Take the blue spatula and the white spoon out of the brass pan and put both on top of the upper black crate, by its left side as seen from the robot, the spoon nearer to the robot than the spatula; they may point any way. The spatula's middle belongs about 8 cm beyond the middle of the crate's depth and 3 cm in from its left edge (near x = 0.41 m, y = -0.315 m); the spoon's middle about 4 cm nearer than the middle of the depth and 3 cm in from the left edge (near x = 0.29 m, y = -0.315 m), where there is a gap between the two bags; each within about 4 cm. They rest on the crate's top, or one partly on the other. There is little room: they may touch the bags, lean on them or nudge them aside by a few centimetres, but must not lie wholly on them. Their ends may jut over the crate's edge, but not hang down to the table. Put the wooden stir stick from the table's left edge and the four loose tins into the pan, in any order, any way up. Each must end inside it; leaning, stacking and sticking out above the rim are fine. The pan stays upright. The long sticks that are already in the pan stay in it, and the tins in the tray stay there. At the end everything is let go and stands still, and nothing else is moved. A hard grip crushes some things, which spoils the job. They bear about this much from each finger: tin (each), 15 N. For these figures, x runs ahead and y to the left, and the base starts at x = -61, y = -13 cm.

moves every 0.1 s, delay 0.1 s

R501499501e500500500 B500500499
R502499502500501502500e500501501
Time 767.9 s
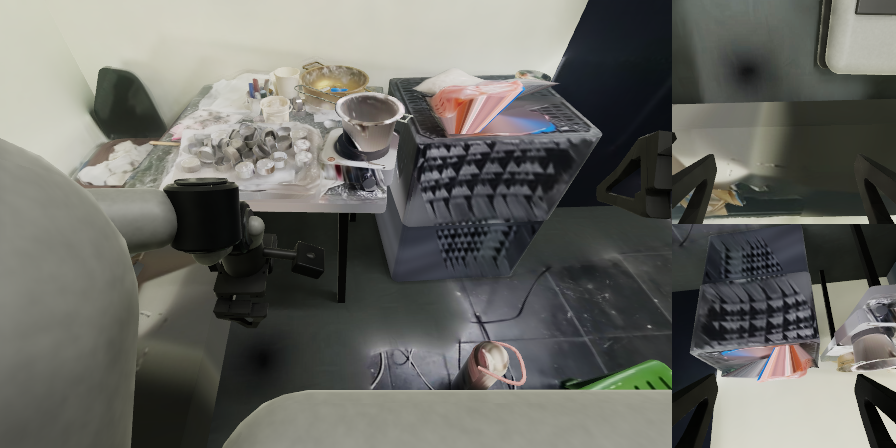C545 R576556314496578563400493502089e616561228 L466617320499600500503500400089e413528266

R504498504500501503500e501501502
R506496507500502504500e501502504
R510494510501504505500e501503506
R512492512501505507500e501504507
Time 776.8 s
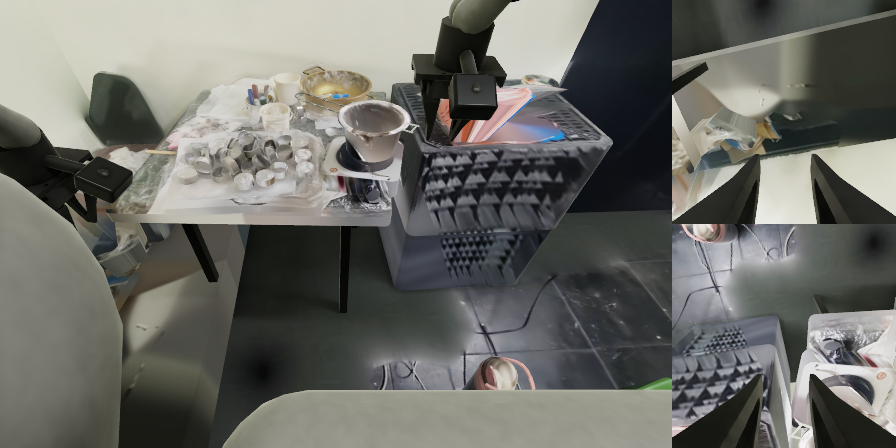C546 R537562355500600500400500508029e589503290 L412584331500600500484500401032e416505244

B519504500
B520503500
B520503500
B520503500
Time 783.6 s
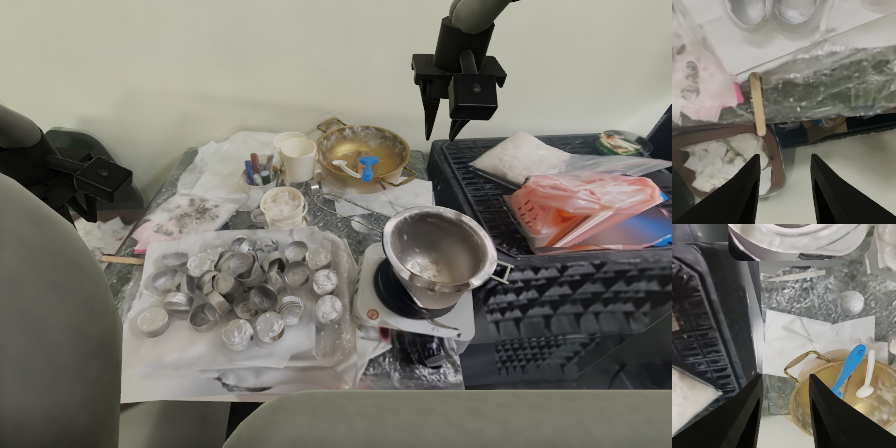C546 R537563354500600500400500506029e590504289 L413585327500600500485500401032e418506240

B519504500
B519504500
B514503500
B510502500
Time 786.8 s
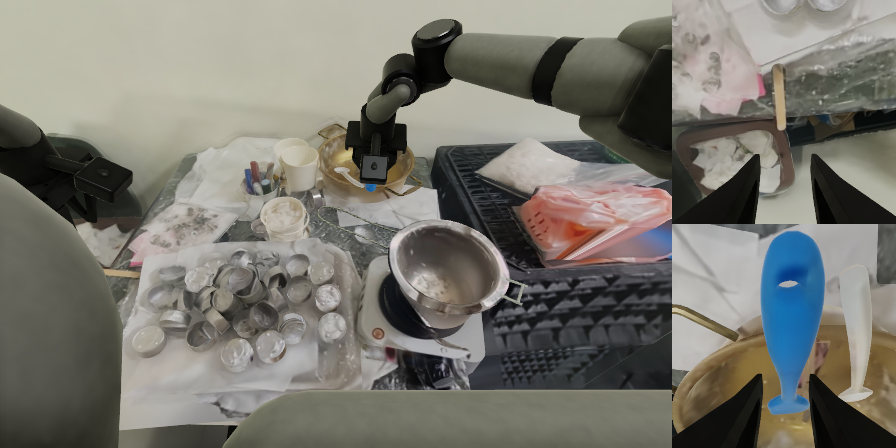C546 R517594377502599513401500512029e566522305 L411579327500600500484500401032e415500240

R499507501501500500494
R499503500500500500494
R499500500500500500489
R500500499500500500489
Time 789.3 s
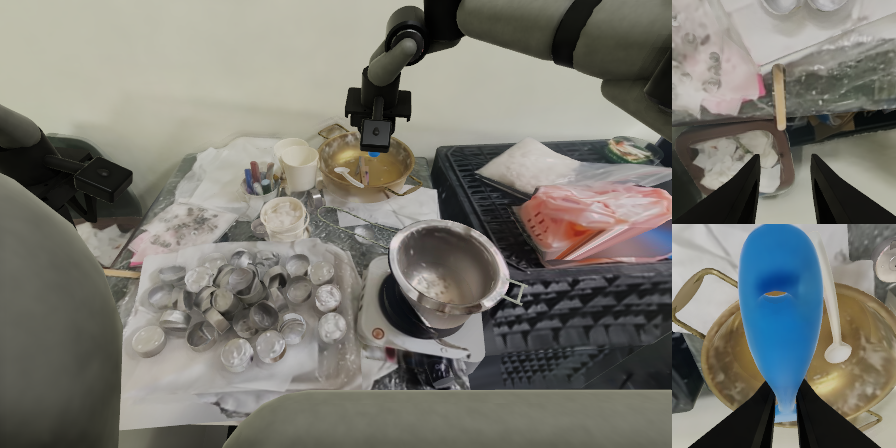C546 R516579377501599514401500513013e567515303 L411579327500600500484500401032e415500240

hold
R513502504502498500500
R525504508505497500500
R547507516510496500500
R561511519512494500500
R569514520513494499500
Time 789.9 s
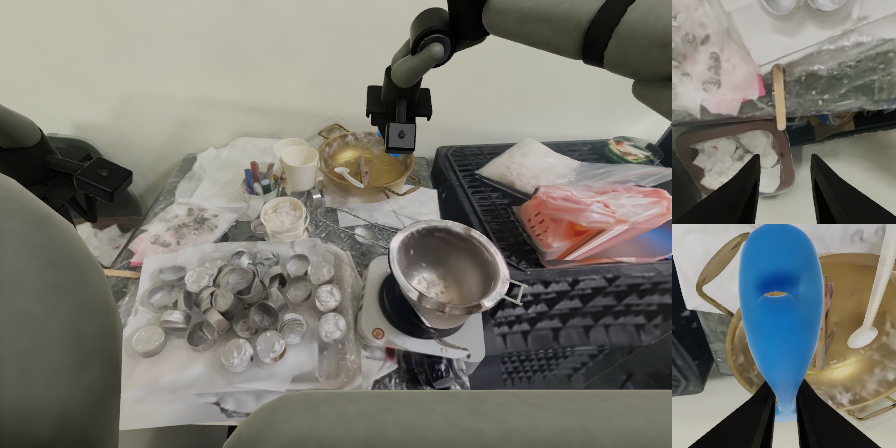C546 R527580382500597524400498506013e573515301 L411579327500600500484500401032e415500240

R570515519513494499500
R563514518513493500500
R559514517513493500500
R541523509508496500500
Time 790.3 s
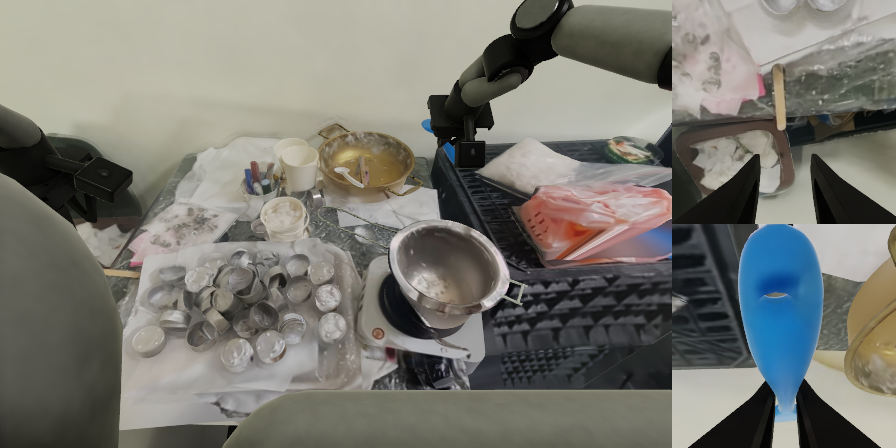C546 R554585390498591542400500496013e587518296 L411579327500600500484500401032e415500240

R525530502503499501500
R506529499
R500525499
R498520499
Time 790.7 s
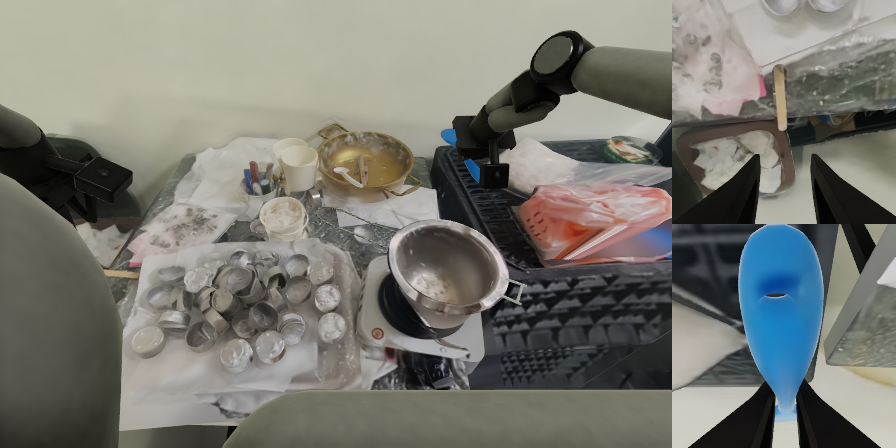C546 R565594391498589546400500495013e592523294 L411579327500600500484500401032e415500240

R498518500
R496511500500499500514
R496507499500499500514
R497502501500499500510
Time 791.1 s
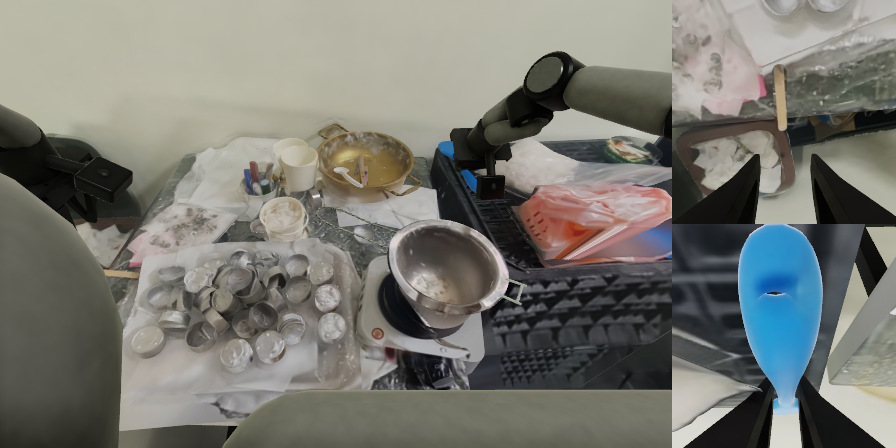C546 R564599391497589546400500495020e592526295 L411579327500600500484500401032e415500240

R498501501
hold
hold
hold
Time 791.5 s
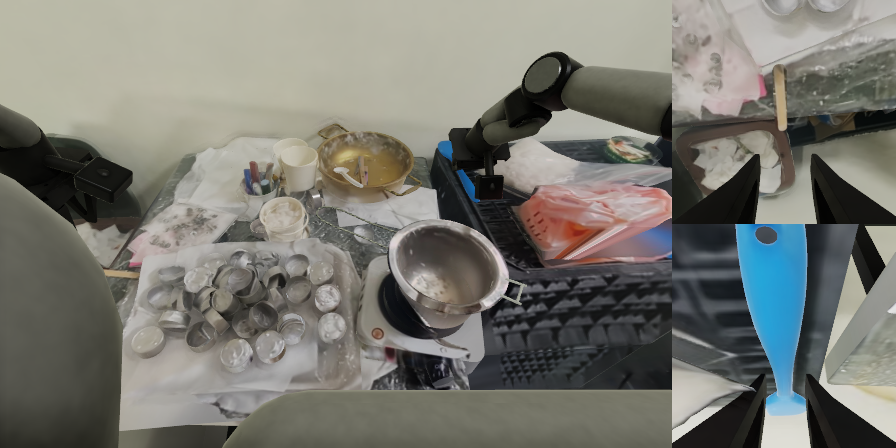C546 R564599391497589546400500495025e592526295 L411579327500600500484500401032e415500240

hold
hold
hold
hold
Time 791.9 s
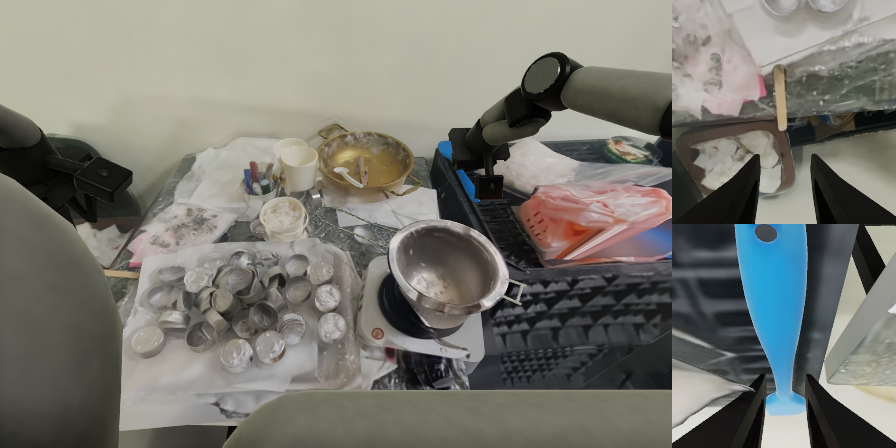C546 R564599391497588547400500494025e591526295 L411579327500600500484500401032e415500240

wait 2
R499488499
R499475499
R486466497499499500500
R475463496498498499500
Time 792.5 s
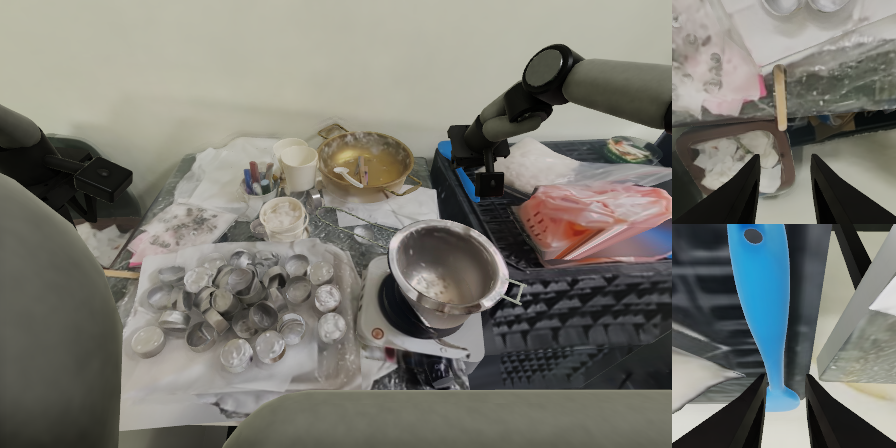C546 R562596390496589545400499493025e591524295 L411579327500600500484500401032e415500240

R456469491496497499500
R442474487495496499500
R433482484494494500500
R433488484493494499500
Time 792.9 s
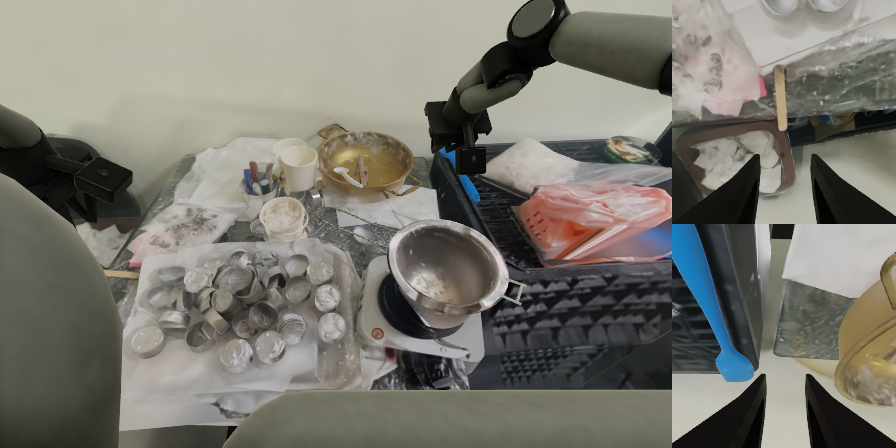C546 R542584385495592538401499488025e584518298 L411579327500600500484500401032e415500240

R435495484492495499500
R435497484493495499500
R439498484494495499500
R443498484494495499500
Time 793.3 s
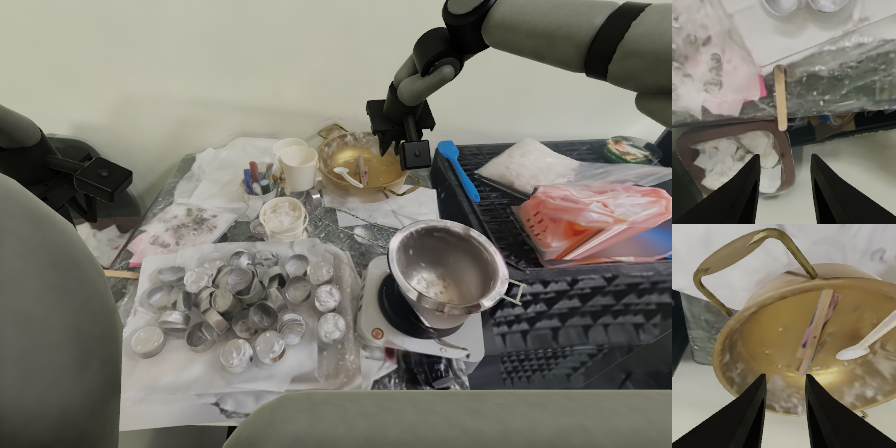C546 R521583380494596529402499483025e573517302 L411579327500600500484500401032e415500240

R459498489495497499500
R471498493497498499500
R487497497
R497496500
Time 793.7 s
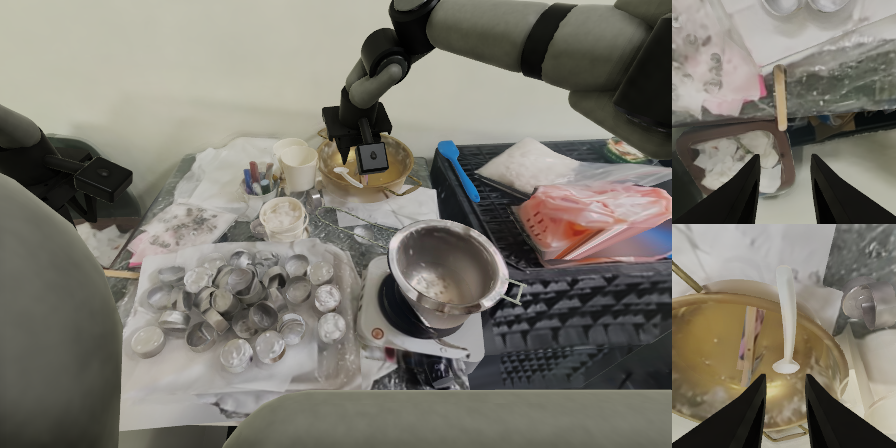C546 R505584375494597522403499478025e562517305 L411579327500600500484500401032e415500240

R501497501
R502497501
R502497501
R501497501
R501497501
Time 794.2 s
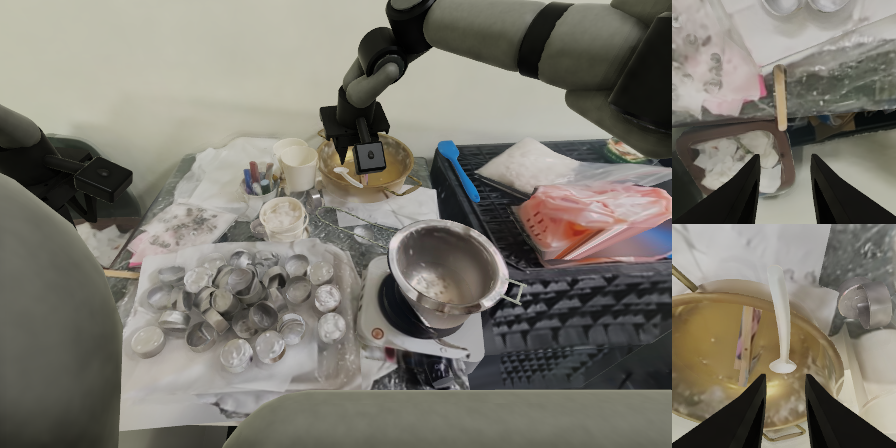C546 R505584375495597522403500478025e562517305 L411579327500600500484500401032e415500240

R501498501
hold
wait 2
R500514503
R499527507500499500500
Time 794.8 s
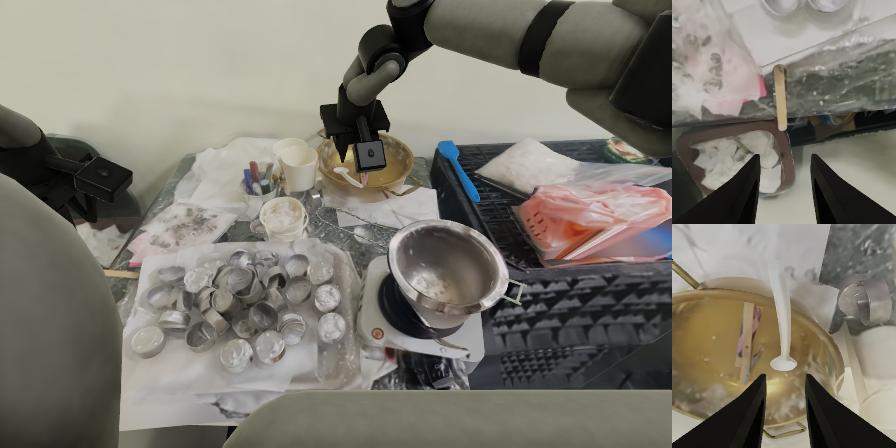C546 R505583376495597523402500478025e562518305 L411579327500600500484500401032e415500240

R498535506
R492534501
R491525501
R492518501
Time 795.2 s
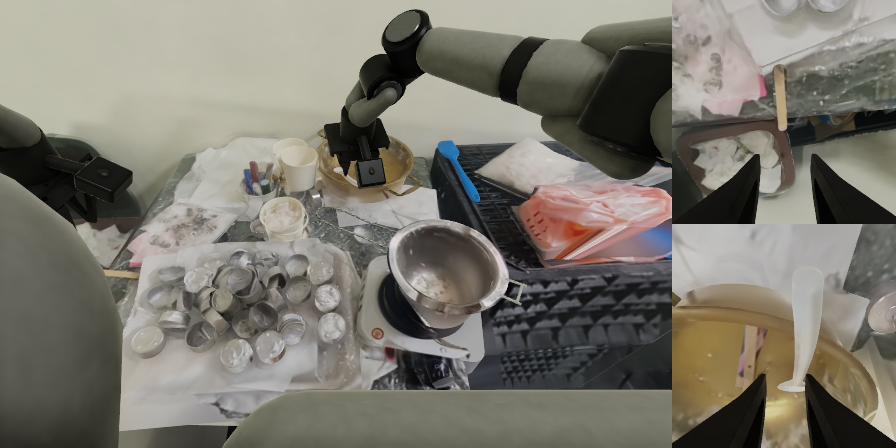C546 R507594379496597523402501479025e559523307 L411579327500600500484500401032e415500240

R494511499499499501494
R495506498499499501494
R496501499500499501489
R496501499500499501490
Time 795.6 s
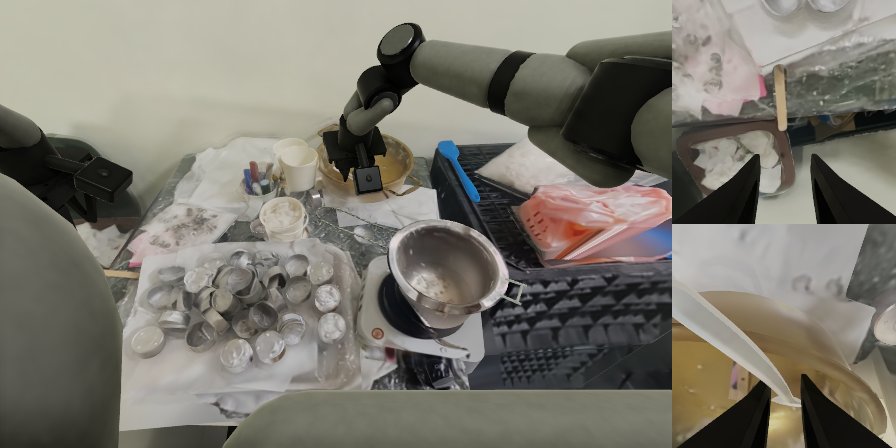C546 R506597379496597522402501479017e558526307 L411579327500600500484500401032e415500240

R496501499500499501492
R497501499500499501495
R497501499500499500495
R498501499500500500495
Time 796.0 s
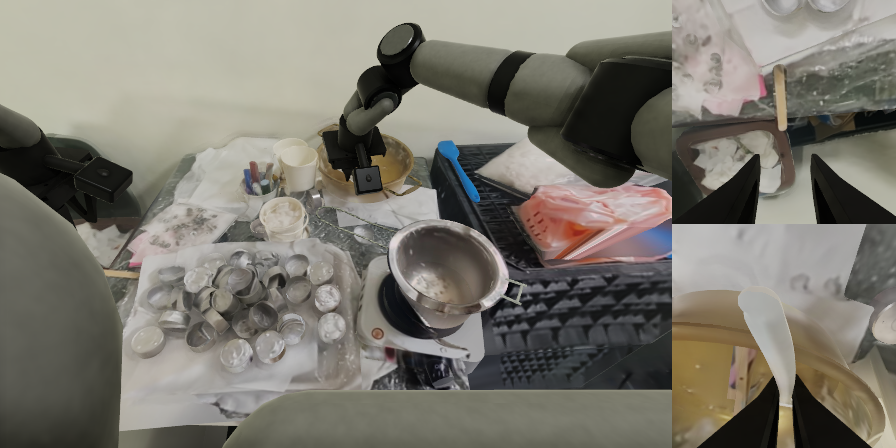C546 R506597379495597523402500478008e558526307 L411579327500600500484500401032e415500240

R498501499500500500495
R499501500500500500504
R499491499
R499482498
R501465496
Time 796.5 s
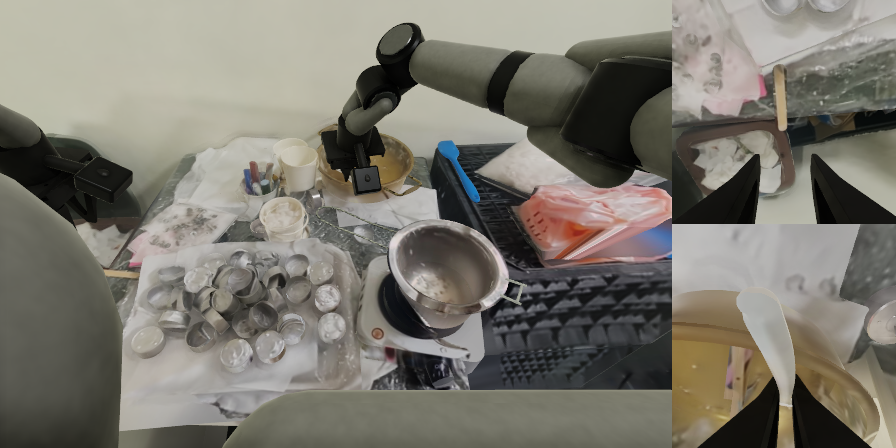C546 R504596379494597522402499478008e558525307 L411579327500600500484500401032e415500240

R505453496
R508456498
R508465499
R506482500
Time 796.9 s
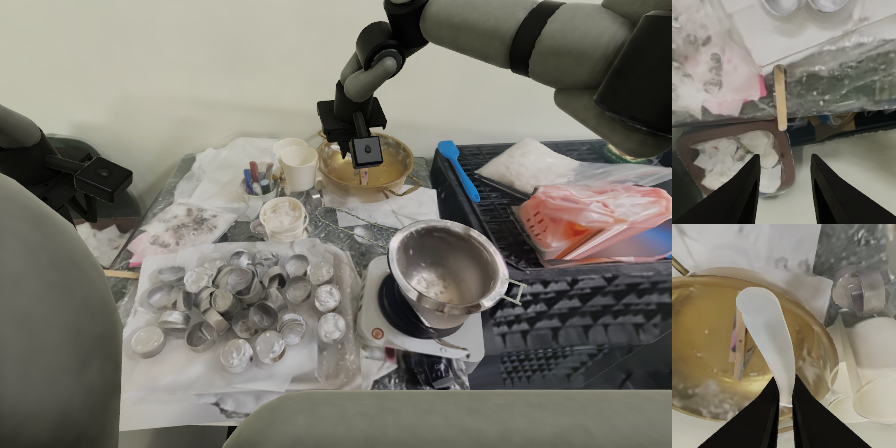C546 R504581377493597522403498477008e560517306 L411579327500600500484500401032e415500240

R505494500
R505499501
R505499501
R504499501
R504499501
R503499501
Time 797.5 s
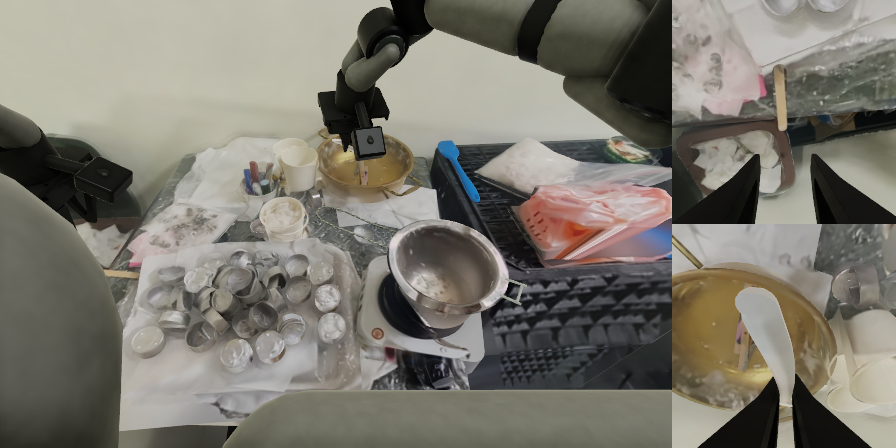C546 R504578376494597523403499477008e560515305 L411579327500600500484500401032e415500240

R502499500
hold
hold
hold
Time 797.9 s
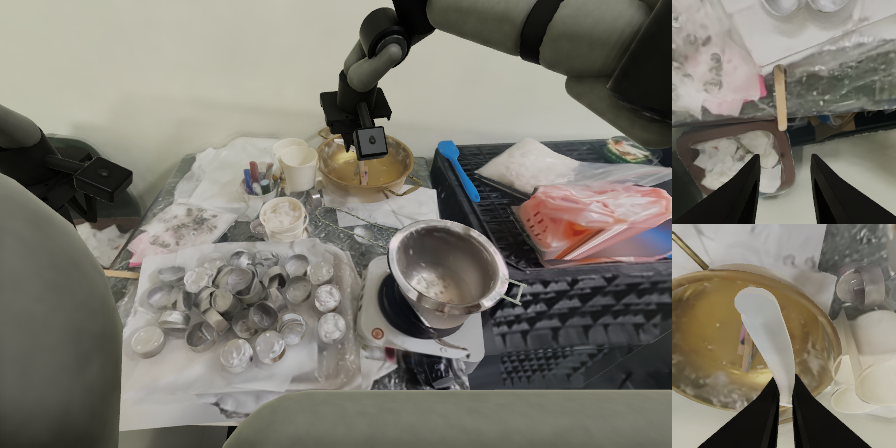C546 R505578376494597522402499478008e561515305 L411579327500600500484500401032e415500240

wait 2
R505500498501505500500
R511501497502509499500
R523502495504518497500
R533502494505525497500
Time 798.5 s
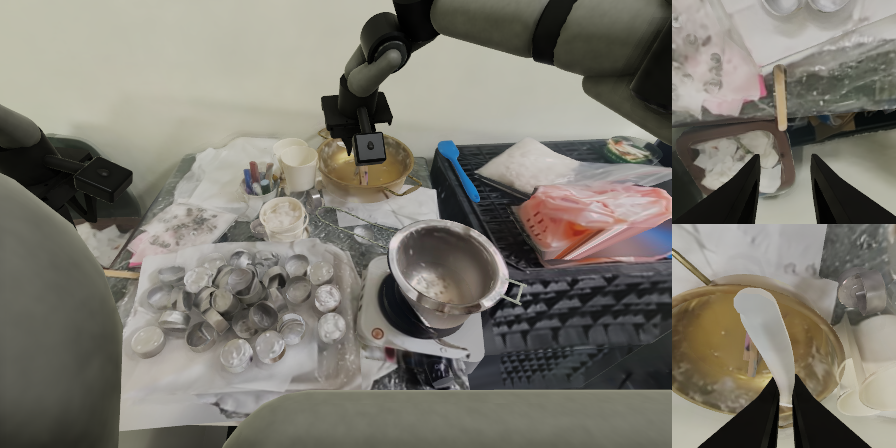C546 R507579375498597524401501486008e565513303 L411579327500600500484500401032e415500240

R537502490506527496500
R540501492507528496500
R538501491507528496500
R537502491507529496500
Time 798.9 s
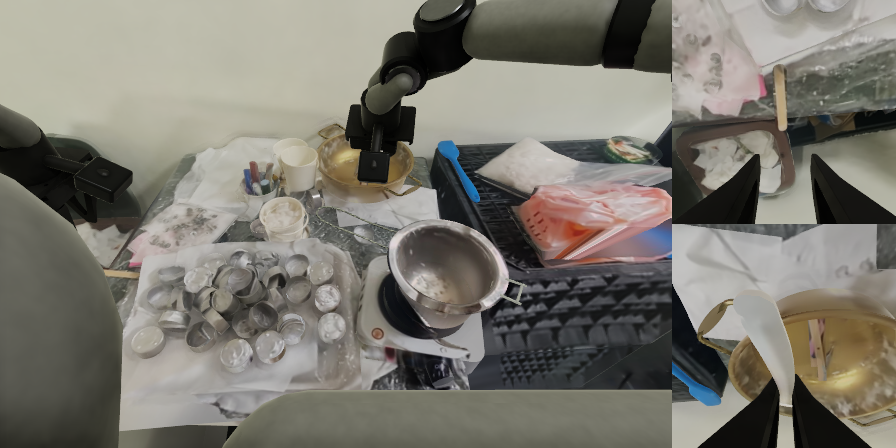C546 R521582370513594530403506524008e576508297 L411579327500600500484500401032e415500240

R536502490507529496500
R535503489506528496500
R535502489506528496500
R535503489507528496500
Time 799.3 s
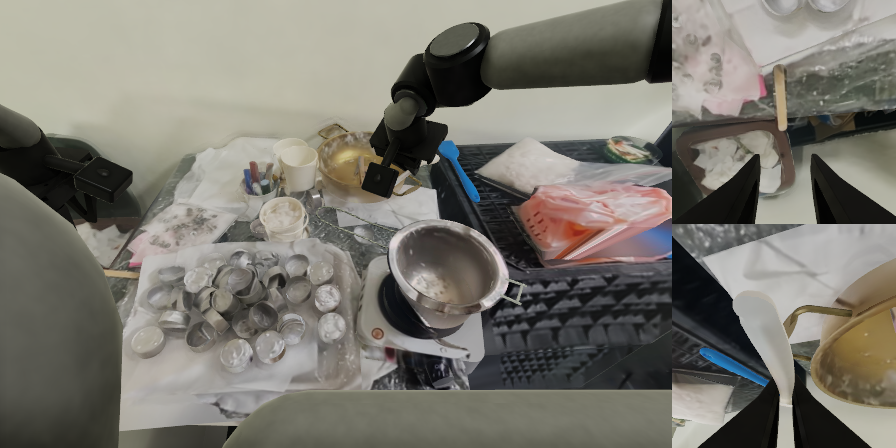C546 R535583366531590529422507562008e581504292 L411579327500600500484500401032e415500240

R534503488507527497500
R533504488506527497500
R533504489506528496500
R530506489506528496500
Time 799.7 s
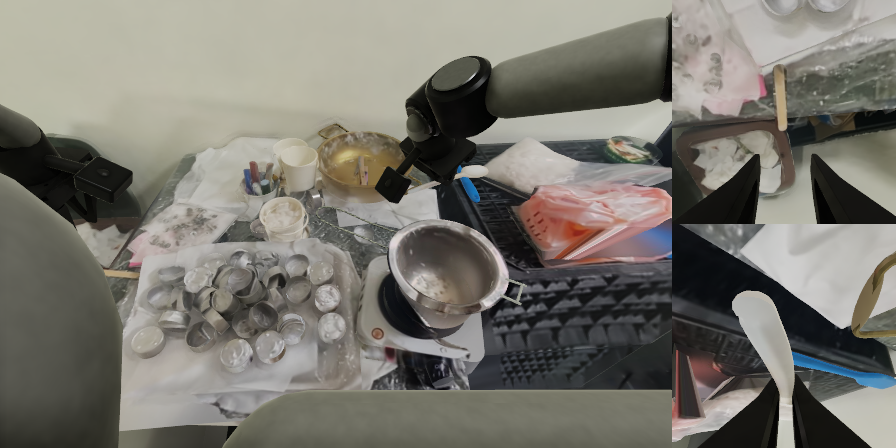C546 R550585361546586521453504588008e582504291 L411579327500600500484500401032e415500240

R520512491505520497500
R514517495504513498500
R509528497501506499500e493511509
R505534500e493515510
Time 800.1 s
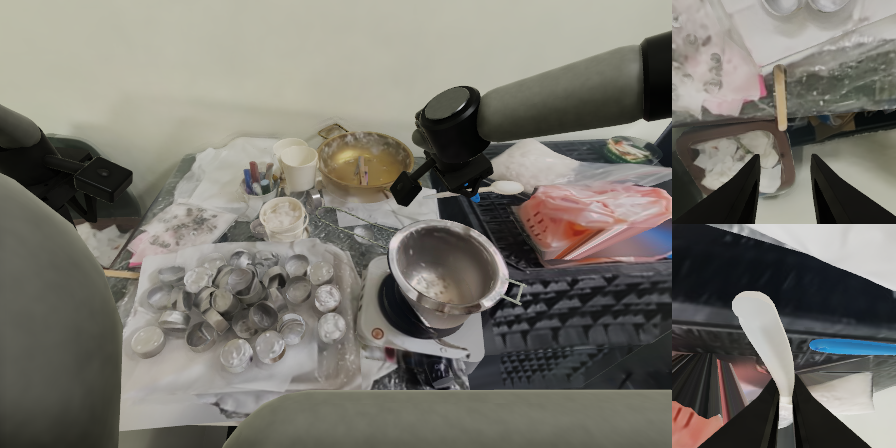C546 R559590357554583513477500597008e580506293 L411579327500600500484500401032e415500240

R505525504
R510516505
R516509507
R520506507
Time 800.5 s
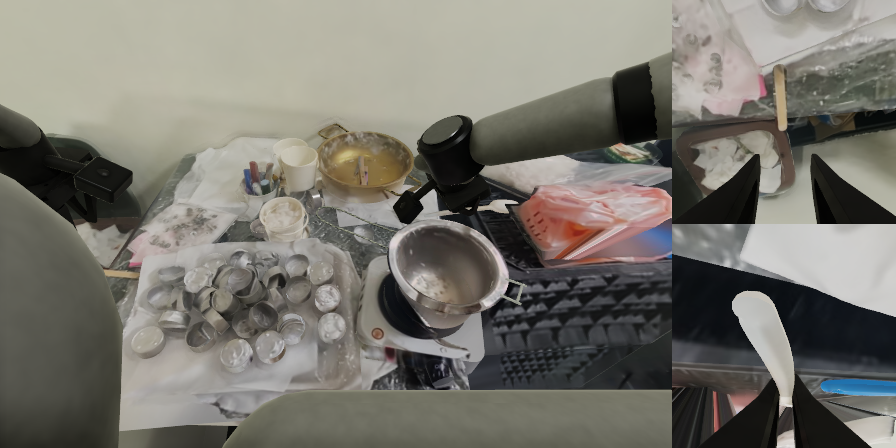C546 R561599357554583511478501598008e580510295 L411579327500600500484500401032e415500240

R513504505501500500519
R506502504501500500519
R500500504502499500513
R499500504
